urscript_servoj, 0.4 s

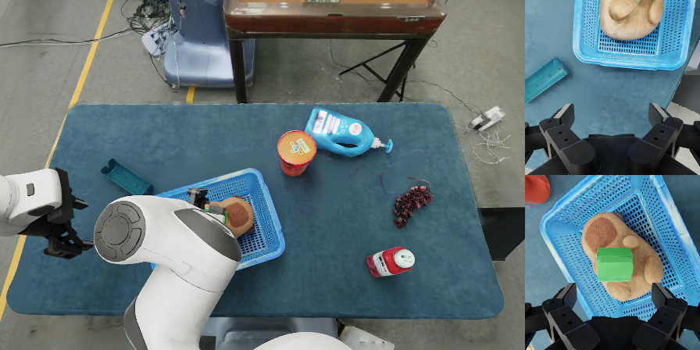R joints 2 0 45 -132 -20 139 115, 394 128 226, 26 -4 -97, -95 14 -26, 85. L joints 10 -29 11 -151 -4 124 41, 366 364 269, 6 -13 -99, -90 -43 0, 85. Camera 253 -31 859, 38 3 -92, 5 -100 -2
servoj([0.0428, 0.0030, 0.7848, -2.2978, -0.3427, 2.4187, 2.0089]) # right
rq_move(0) # right
servoj([0.1683, -0.4997, 0.1935, -2.6349, -0.0615, 2.1577, 0.7185]) # left
rq_move(0) # left

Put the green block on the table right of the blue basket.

servoj([0.0417, 0.1101, 0.7729, -2.3070, -0.5260, 2.4872, 2.1456]) # right
